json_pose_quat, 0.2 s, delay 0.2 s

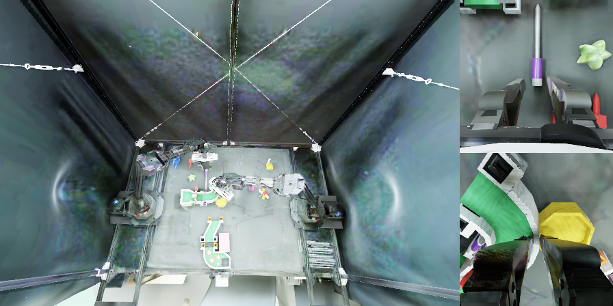R 62 57 59, -16 17 -97, -68 -73 -2, 6. L 245 137 47, -29 -3 -96, -6 100 -1, 30. Camera -234 9 1226, 45 -1 -90, 2 -100 2
{"right": {"position": [0.062, 0.057, 0.059], "rotation": [0.050, -0.925, 0.361, 0.104], "gripper": 0.006}, "left": {"position": [0.245, 0.137, 0.047], "rotation": [0.149, 0.030, -0.988, 0.009], "gripper": 0.030}}

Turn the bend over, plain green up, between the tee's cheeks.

{"right": {"position": [0.062, 0.058, 0.048], "rotation": [0.050, -0.927, 0.356, 0.103], "gripper": 0.000}}
